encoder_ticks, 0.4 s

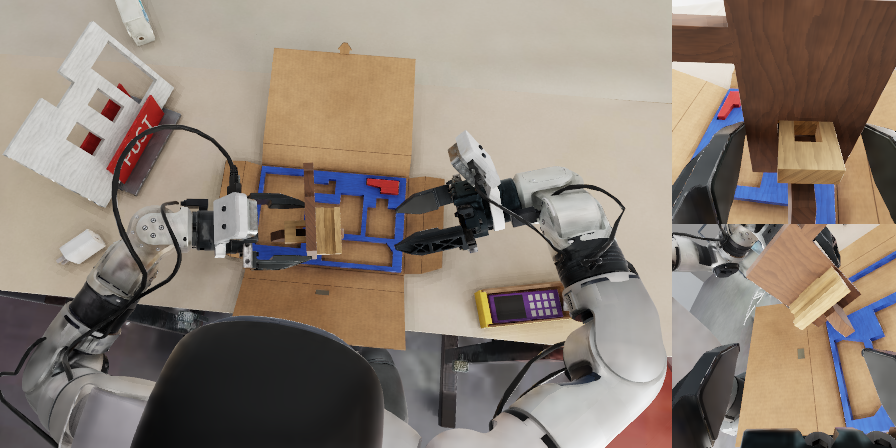R joints -68 -60 64 26 71 28 85, 261 -72 133, -34 89 -30, 78 9 -62, 74. L joints -11 48 -9 -24 -29 16 -54, 240 54 94, 26 -92 -28, -96 -24 -11, 64. Camera 83 -21 684, 29 6 -96, 19 -98 0
1272,1368,2775,2341,2861,2363,3019,74,1921,2591,1944,1780,1721,2231,1434,64

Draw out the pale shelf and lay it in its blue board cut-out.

1344,1342,2745,2231,2995,2387,2945,75,1949,2620,1950,1681,1845,2173,1493,22
